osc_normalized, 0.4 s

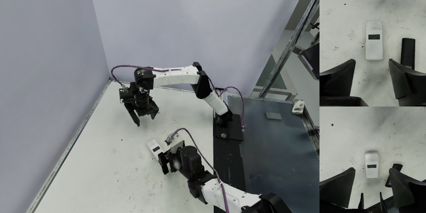R 401 -144 150, 15 -19 -97, -73 -69 3, 68. L 269 -4 96, 65 -64 -42, -70 -71 -1, 71. Camera 234 381 826, 12 -67 -73, -98 -19 1

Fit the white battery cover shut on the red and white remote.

[0.000, 0.000, 0.000, 0.000, 0.000, 0.000, -0.50, -0.003, 0.001, 0.003, 0.004, 0.006, 0.006, -0.59]
